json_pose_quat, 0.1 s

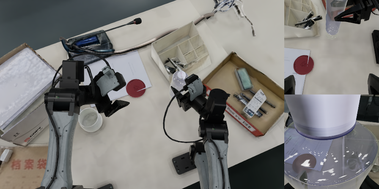R 268 -243 205, 91 24 -33, 26 -97 2, 58. L 281 -19 309, 0 -76 -65, -99 -8 10, 84. Camera 8 9 1082, 30 -11 -95, -36 -93 0
{"right": {"position": [0.268, -0.243, 0.205], "rotation": [0.067, -0.808, -0.113, -0.575], "gripper": 0.058}, "left": {"position": [0.281, -0.019, 0.309], "rotation": [0.316, 0.680, -0.600, 0.278], "gripper": 0.084}}

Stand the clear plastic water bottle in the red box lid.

{"right": {"position": [0.266, -0.270, 0.223], "rotation": [0.036, -0.798, -0.104, -0.593], "gripper": 0.048}, "left": {"position": [0.280, 0.026, 0.302], "rotation": [0.277, 0.766, -0.515, 0.268], "gripper": 0.089}}
